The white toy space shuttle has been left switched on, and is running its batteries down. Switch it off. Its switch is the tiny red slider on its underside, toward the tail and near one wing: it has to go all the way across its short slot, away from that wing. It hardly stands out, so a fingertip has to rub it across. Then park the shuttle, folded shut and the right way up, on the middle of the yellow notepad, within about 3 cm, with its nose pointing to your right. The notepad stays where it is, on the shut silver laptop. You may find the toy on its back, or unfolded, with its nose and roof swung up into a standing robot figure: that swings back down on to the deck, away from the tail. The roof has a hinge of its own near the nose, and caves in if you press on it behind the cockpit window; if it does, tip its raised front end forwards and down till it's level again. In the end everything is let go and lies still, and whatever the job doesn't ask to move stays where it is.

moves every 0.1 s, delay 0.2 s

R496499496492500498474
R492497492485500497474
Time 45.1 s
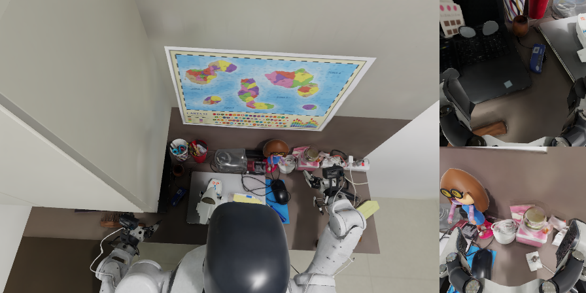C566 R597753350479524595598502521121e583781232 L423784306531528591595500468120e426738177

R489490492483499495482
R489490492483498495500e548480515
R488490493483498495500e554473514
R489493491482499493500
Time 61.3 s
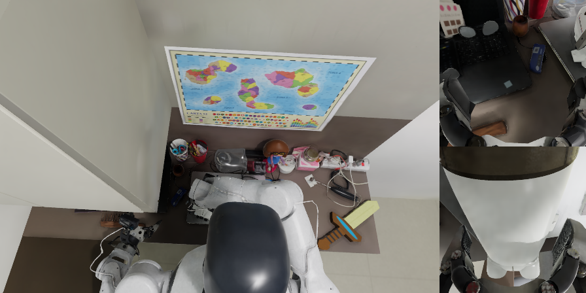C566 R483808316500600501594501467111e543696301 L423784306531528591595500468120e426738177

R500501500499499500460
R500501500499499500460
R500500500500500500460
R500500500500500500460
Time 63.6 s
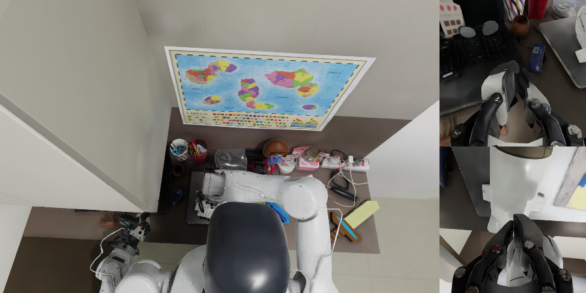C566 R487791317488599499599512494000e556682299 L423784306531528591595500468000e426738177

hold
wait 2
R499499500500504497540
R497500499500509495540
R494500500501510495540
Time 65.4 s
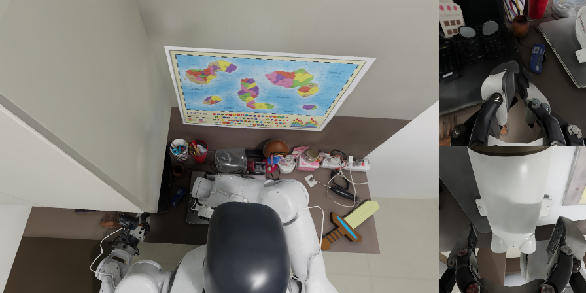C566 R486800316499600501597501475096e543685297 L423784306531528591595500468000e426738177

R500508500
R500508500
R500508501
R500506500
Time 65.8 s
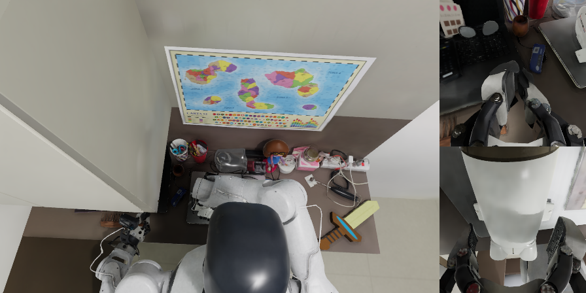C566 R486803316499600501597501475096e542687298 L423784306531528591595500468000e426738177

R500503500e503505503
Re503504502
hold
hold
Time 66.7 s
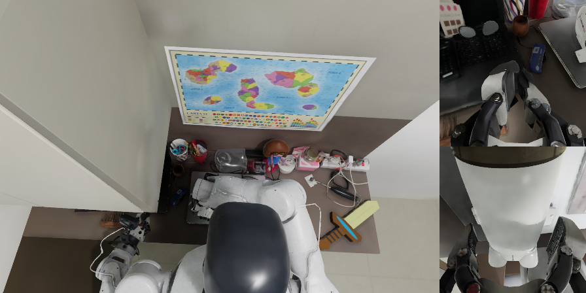C566 R486805316499600501597501475096e542689299 L423784306531528591595500468000e426738177

R500507501
R501506500
R501505500
R500505500e503508503
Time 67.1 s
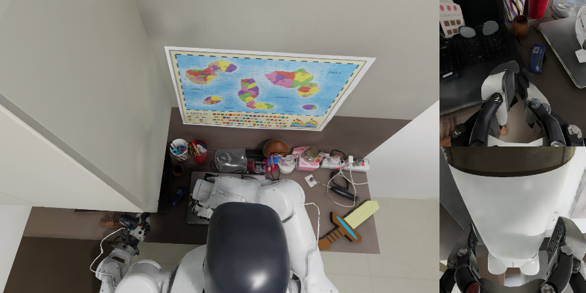C566 R486807316499600501597501475096e542691299 L423784306531528591595500468000e426738177

R500506500e503509504
R499505499
R500505500
R500505500
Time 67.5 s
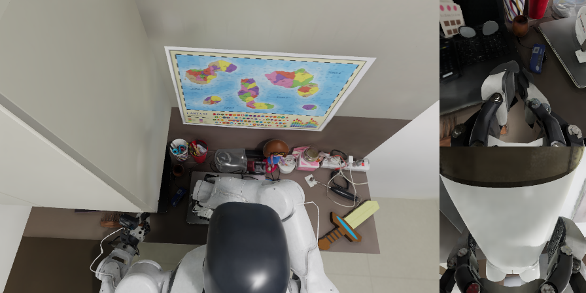C566 R486809316499600501597501475096e543694300 L423784306531528591595500468000e426738177

R500505500
R500505500
R500500500
R500500500
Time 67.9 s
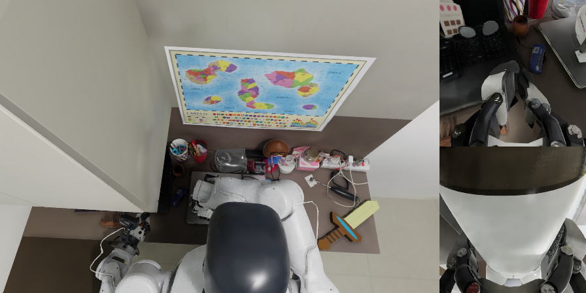C566 R485810316499600501597501474097e543695300 L423784306531528591595500468000e426738177

R500499500
hold
R500498500
R500496500
R500496500
R500498499
hold
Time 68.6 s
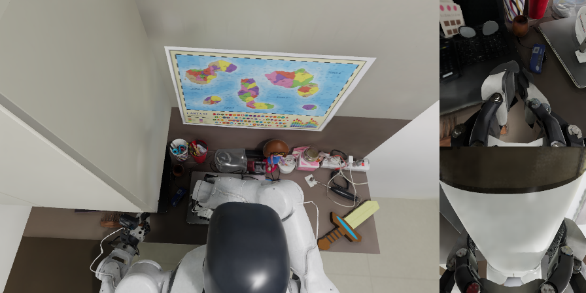C566 R485810317499600501597501475098e542694300 L423784306531528591595500468000e426738177

hold
hold
hold
R501499501500500500460
R500500501500500500460
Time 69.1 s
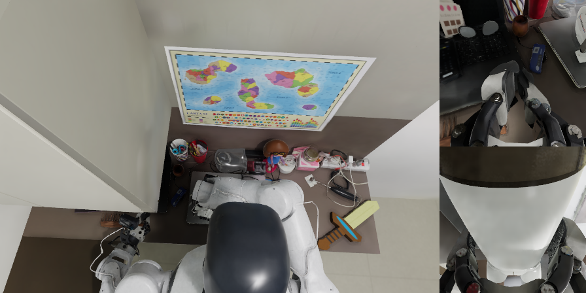C566 R485809316499600501597501475098e542694300 L423784306531528591595500468000e426738177

R500500500500500500460
R501500499500500500460
R501499500500500500460
R500499500500500500460
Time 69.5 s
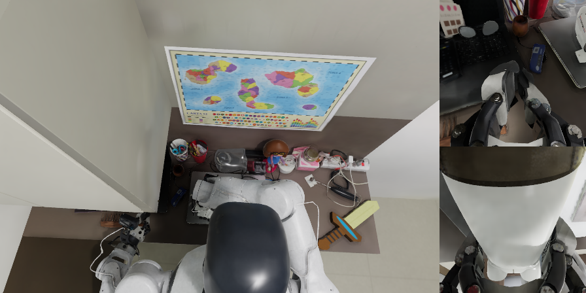C566 R485809316499600501597501475076e543694300 L423784306531528591595500468000e426738177

hold
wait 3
R500496500
R501492500
R502487500
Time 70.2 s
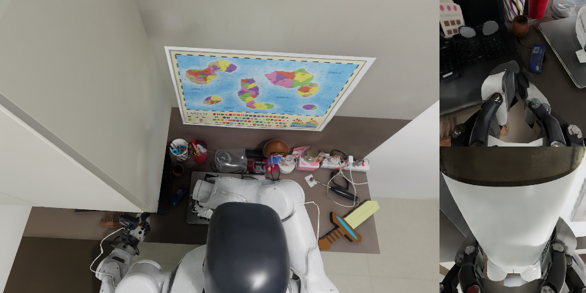C566 R486808316499600501597501475076e543693300 L423784306531528591595500468000e426738177

R503483500
R501489500
R500496500
hold
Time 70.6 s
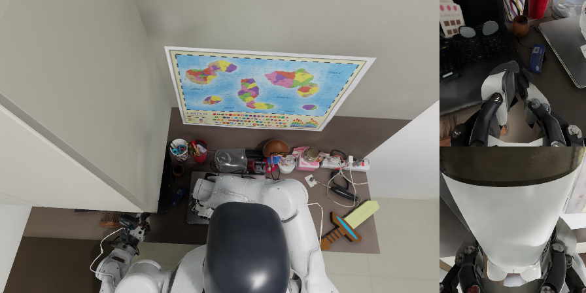C566 R486804316499600501597501475076e544690299 L423784306531528591595500468000e426738177

hold
R501490499500493503490
R503480500500485506490
R504477502500482508490
R504481502500483508490
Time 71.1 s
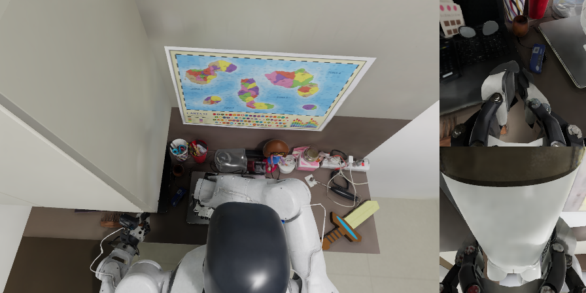C566 R487801316496600500598504482076e547688299 L423784306531528591595500468000e426738177

R505484501501483508490
R505485501502483508490e517485495
R507487501502483507490
R508489501503482507490
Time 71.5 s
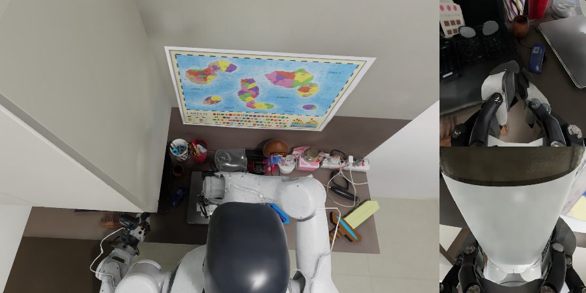C566 R488793316484599498598516508076e556682299 L423784306531528591595500468000e426738177

R507490502503483507490
R507490501503483507490
R507491502504483508490e522497498
R508491502504484508490e524499498
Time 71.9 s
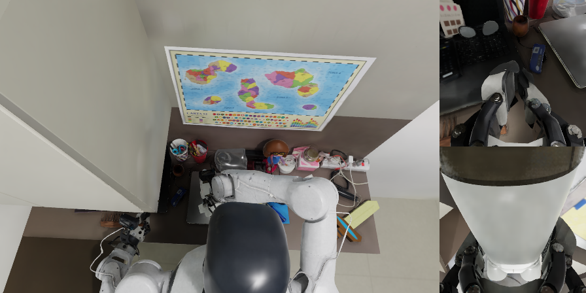C566 R489789317474597496591525533076e562678297 L423784306531528591595500468000e426738177

R507492501504484508490
R507493500505483508490
R508494502506484508490
R507494502506485508490
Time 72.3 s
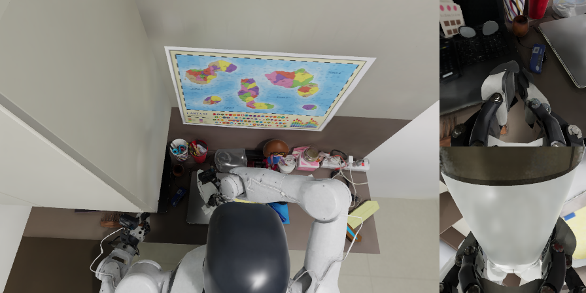C566 R492785317464593494576533556076e570677297 L423784306531528591595500468000e426738177

R507494502507485508490
R507494502507484508490e521504497
R507495502507485509490e522507498
R505496501507485509490
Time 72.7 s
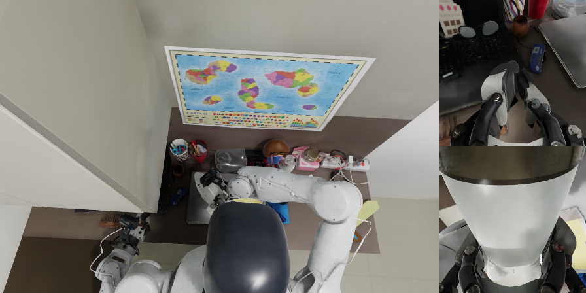C566 R494783318455589493556534575076e577676295 L423784306531528591595500468000e426738177

R506497500508485509490
R506497501508486509490
R507497501508486509490
R506498501509486509490
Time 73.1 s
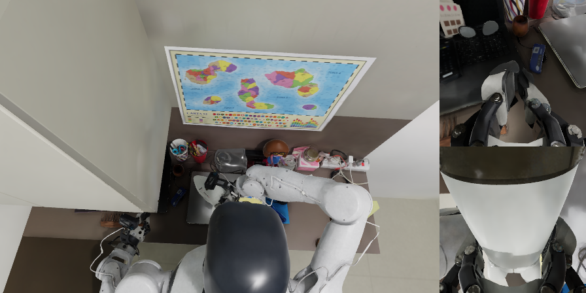C566 R496780319445583491532531589076e584678294 L423784306531528591595500468000e426738177

R506498501509487509490e522513497
R506498500509487509490e522515497
R504497500510487510490
R504497500510487510490
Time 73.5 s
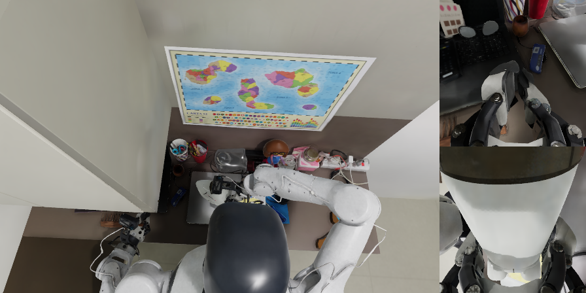C566 R499779320437577490509521597076e591681293 L423784306531528591595500468000e426738177

R504498499510488510490
R504498500511488509490
R504498500511488509490
R504498501511489510490e519521495
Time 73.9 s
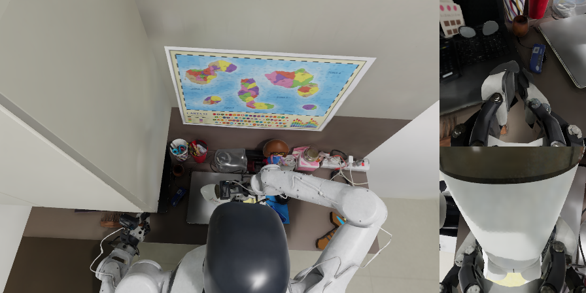C566 R501778320429570488488505599076e599686292 L423784306531528591595500468000e426738177

R504499502512489510490e519522494
R504499501512490510490
R503498500512490510490
R504499500512490510490
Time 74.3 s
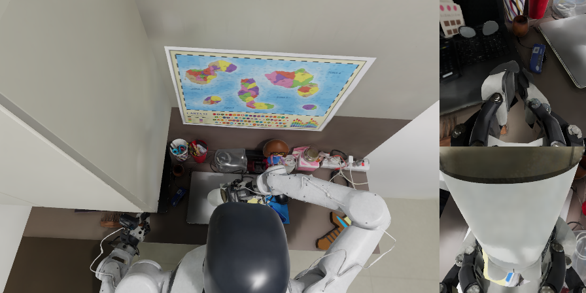C566 R503777321423562487472485595076e605693290 L423784306531528591595500468000e426738177

R504499501513490510490
R504500501513491510490
R503499501512492510490 L515498503501506498500
R503500500511493509490 L530496507502513497500
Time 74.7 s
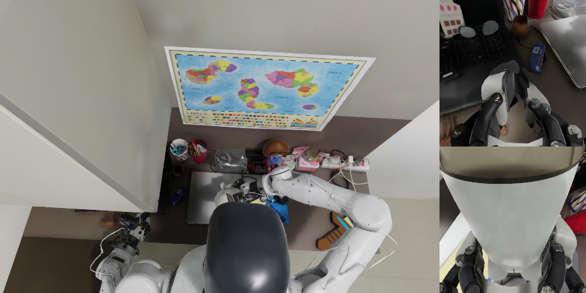C566 R505777321416553486462462584076e610699289 L423784306531528591595500468000e426739178

R502500500508495506490 L529496507503512497500
R502501499509495506490 L529496507503512496500
R502500500511494508490e506514496 L533496507503514496500e470505517
R503501500508495506490e505514497 L528496508503512497500e469502517
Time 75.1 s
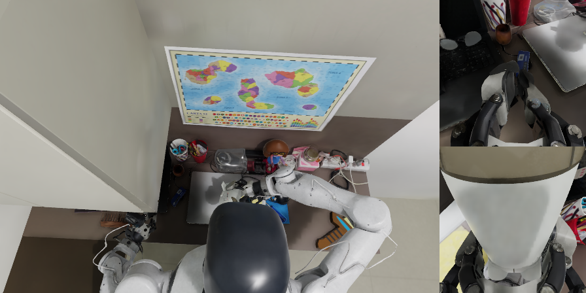C566 R506777321412546485460446573076e612702288 L433783308544525586589498455000e421741181

R502500500508496506490 L529497506502512497500
R502499500511495508490 L534496507502514496500
R502501499509496507490 L529496507503512496500
R502502500509496506490 L528497507503512496500e474506527
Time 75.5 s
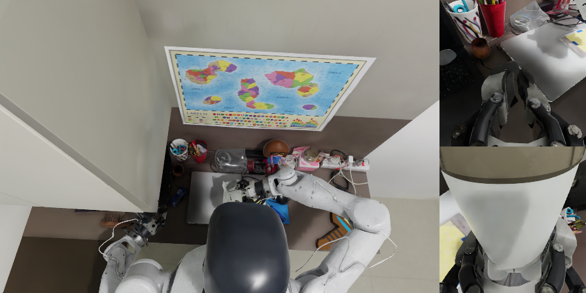C566 R507776322409539485460431561076e613706287 L445782311560519578580496439000e411743187

R501500499511495507490 L533496508503514496500e469505534
R502501500509496506490 L529497506502512497500
R502501499509496506490 L529496506503512496500
R502501500512496507490 L533496507504514496500
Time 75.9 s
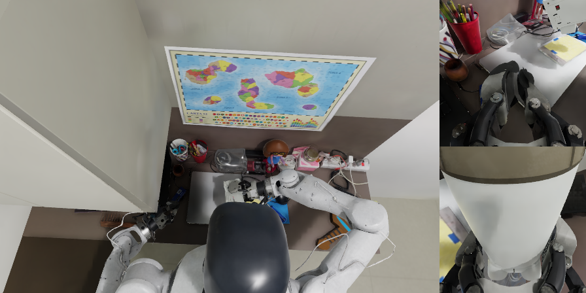C566 R508776322407532484464420548076e614710287 L457780314574513566567495426000e401747198

R501501499509497506490 L528496507503512497500e480506537
R502502499509497506490 L529495508503512496500e480503541
R501501499512497508490 L533497507503514496500
R501502500510498506490 L528496506503512496500
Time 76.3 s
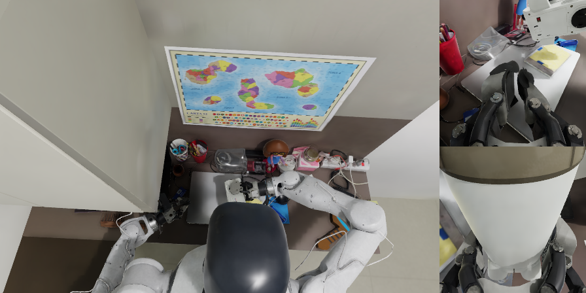C566 R509776323405526484470410533076e614713287 L469778317584506553554495416000e396752210

R501502499509497506490 L528495507504512496500e496509539
R501501499510497507490e501514498 L529496508504512496500e496507543
R501503499509498506490e501514498 L527497507503511497500
R500502499505499504490 L516498504502506498500
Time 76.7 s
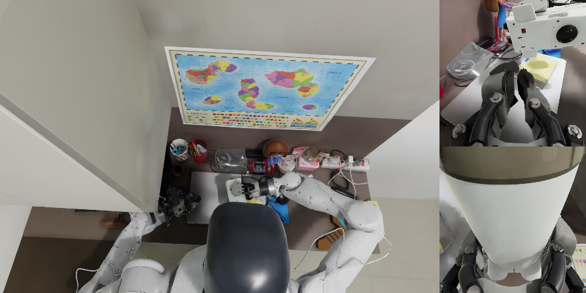C566 R509777323403518484479404517076e613716287 L481776320593498538538496407000e393756225

R500501499504499503490 L513497504502505498500e498499523
R500500499505499503490 L514498503501506498500e496497526
R500501499505499503490 L514499504501506499500
R499501499504499502490 L511499503501505498500
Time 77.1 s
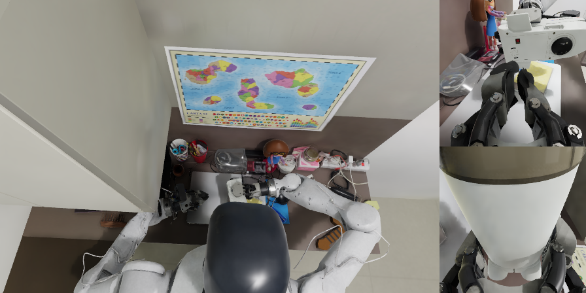C566 R510777323402514484485402508076e613720286 L488775321596494528528498404000e393758235

R499501499503499502490 L509498503501504498500e498497518
R499501499502500502490 L508499502501503499500e494493519
R499501499502500502490 L506500501501503500500
R499501499502499502490 L506500501501503499500
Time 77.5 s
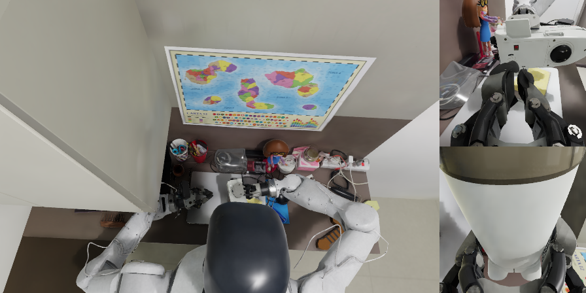C566 R510777323402512484488401503076e613721286 L492775323597492522522499402000e393758243

R500501500503499501490 L507499502
L506499502500502499500e497494514
L503500501e494492512
hold
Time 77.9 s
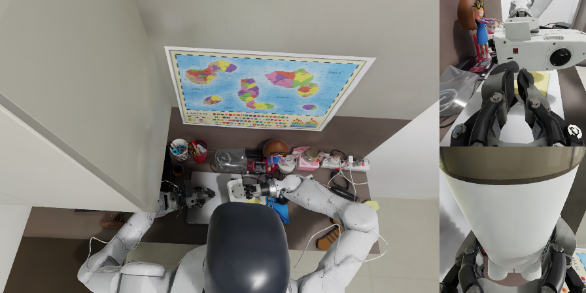C566 R510777323402510483490401499076e613722287 L495774323598490518519500402000e393757247

hold
hold
hold
L502499501
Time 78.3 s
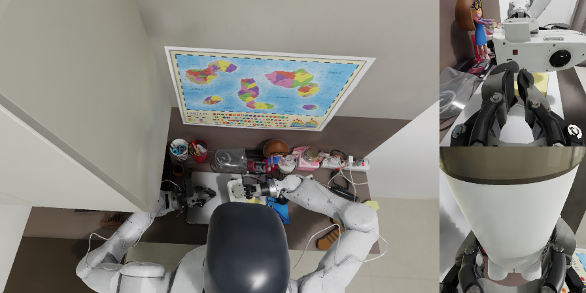C566 R510777323402510483490401499076e613722287 L495775323598490517517500402000e392756249

L505498501
L506498500
L507497499e496494507
L507496500e496493509
L506497499
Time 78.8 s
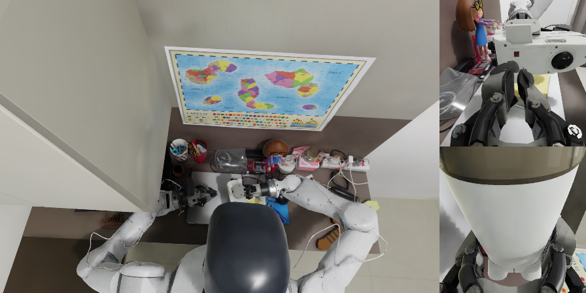C566 R510777323402510483490401499076e613722287 L497774324598490518518499402000e392756250

L506497499499500500500
L507497500
L507497499
L507497500e499497506
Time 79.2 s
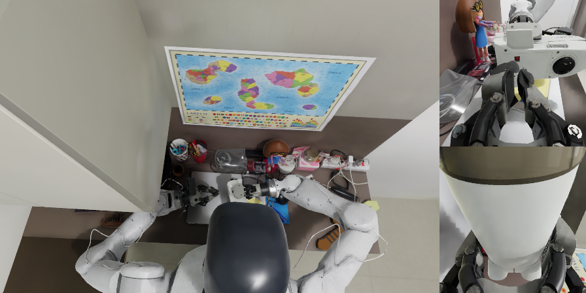C566 R510777323402510483490401499076e613722287 L499773324598490518518499402000e391754252

L507497500e498496507
L506497499
L506497499
L507497500499499500500
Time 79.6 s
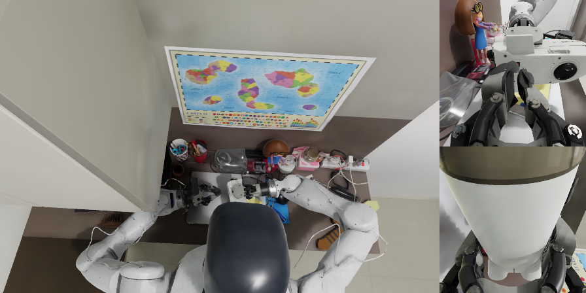C566 R510777323402510483490401499076e613722287 L501772325598490518518498402000e391754254

L507496500
L507497499
L507497499
L507497499
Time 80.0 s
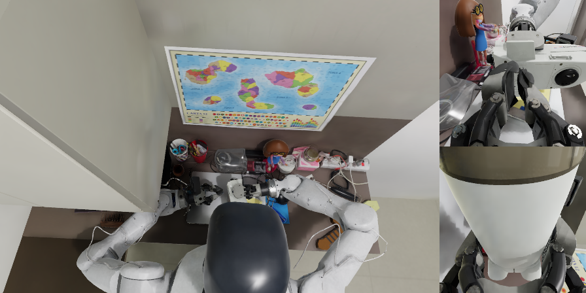C566 R510777323402510483490401499076e613722287 L503771325598490519519498402000e392754255

L506497499
L506499500e500498506
L506499500e500498506
L505499499
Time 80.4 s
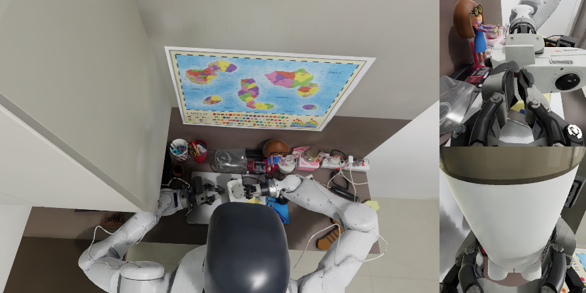C566 R510777323402510483490401499076e613722287 L505770325598490520519497402000e393755255

L504499500
L505499500
L505499500
L505499500
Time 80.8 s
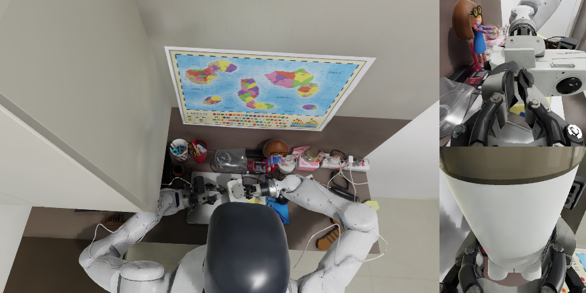C566 R510777323402510483490401499076e613722287 L507770325598490519519498402000e393755257

L505500500
L500500500
R499500498 L500500500
R499500498
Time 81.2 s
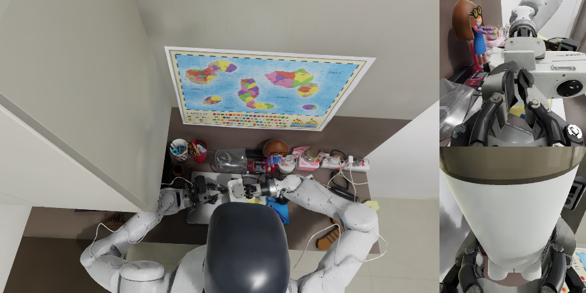C566 R510778323402510484490401499076e613722287 L508770326598490520519498402000e393755257

hold
L501501499
L502501498
L502503498
L502505498
L501506498
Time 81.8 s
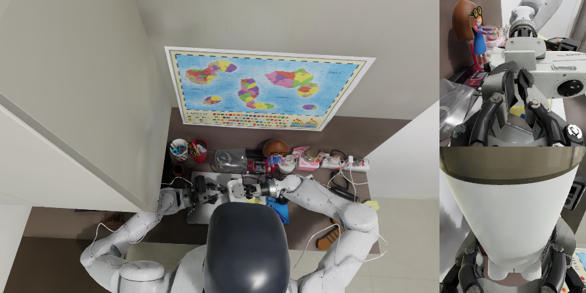C566 R510778323402510484490401499076e613722287 L507770326598490519519498402000e393755257

L501507498
R499498499 L501508498
L503506499
L503506498
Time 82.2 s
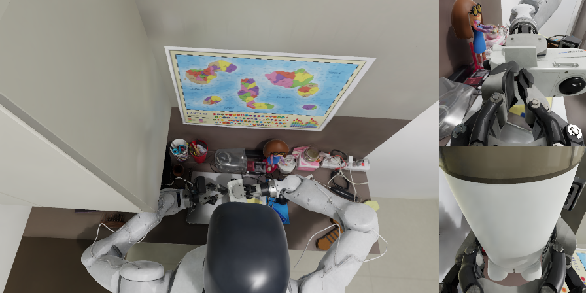C566 R510778323402510484490401499076e613722286 L508772326598490519519498402000e394756257

L503506498
L502505498
L502506498
L495506497
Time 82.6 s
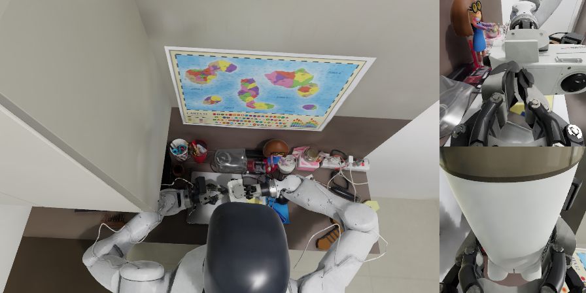C566 R510778323402510484489401499076e613722286 L508774326598490520520498402000e395757257

R499498500 L489507496
R499499500 L485507496
R501501502 L487504498
R502501502 L491503499
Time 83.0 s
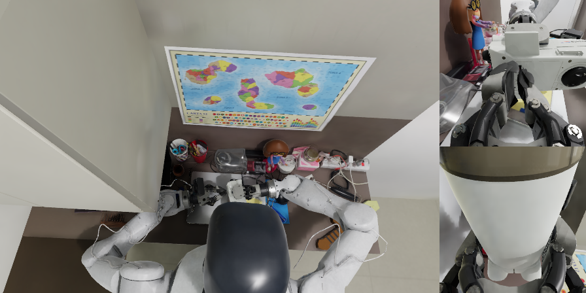C566 R510777322402510483490401499076e613722287 L506775325598490519519498402000e394756256

R501501502 L493502499
L493502499
L494502499
L496502499
